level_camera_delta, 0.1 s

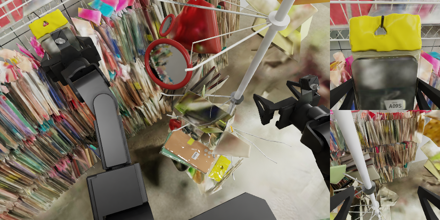R 280 548 325, -36 36 86, 92 -1 39, 99. L -261 495 423, -58 17 80, 81 -2 59, 83. Camera 1380, 0 90 44, 100 0 0

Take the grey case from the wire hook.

R500500500 L510486490499501499494
